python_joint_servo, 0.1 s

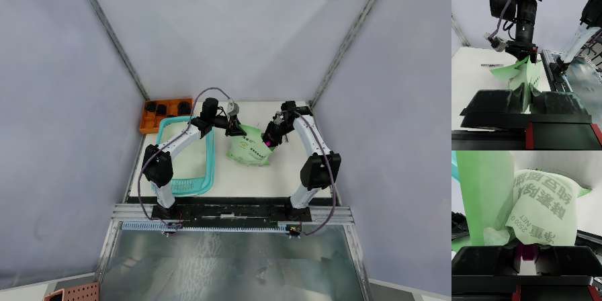R joints 7 99 92 -76 -36 27, 291 -158 216, 4 60 -80, -29 -75 -59, 20. L joints -32 105 87 -2 65 9, 325 -69 277, -12 -98 -15, -98 10 17, 11. Camera -162 -7 970, 49 3 -87, 2 -100 -3
right.servo_j([0.121, 1.729, 1.613, -1.328, -0.633, 0.466])
right.gripper.move(0.020)
left.servo_j([-0.551, 1.835, 1.522, -0.041, 1.126, 0.156])
left.gripper.move(0.011)

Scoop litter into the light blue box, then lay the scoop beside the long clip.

right.servo_j([0.106, 1.754, 1.595, -1.299, -0.693, 0.424])
right.gripper.move(0.000)
left.servo_j([-0.575, 1.848, 1.578, -0.123, 1.105, 0.233])
left.gripper.move(0.000)
